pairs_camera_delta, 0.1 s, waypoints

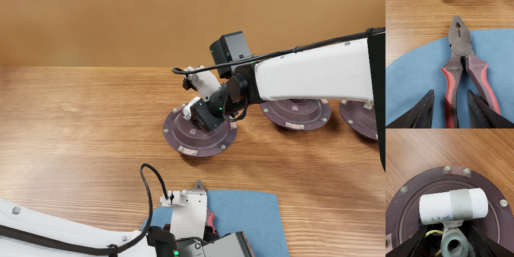R 17 -30 624, -43 21 88, 69 -56 47, 38. L -4 195 497, 6 0 100, 100 3 -6, 37. Camera 531, -1 -67 -74

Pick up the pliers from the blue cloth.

R: position x=+0 y=+0 z=+0 rotation rx=+0.0 ry=+0.0 rz=-0.1 grip=-11 | L: position x=-2 y=+8 z=+9 rotation rx=-0.7 ry=-1.5 rz=+2.0 grip=-1
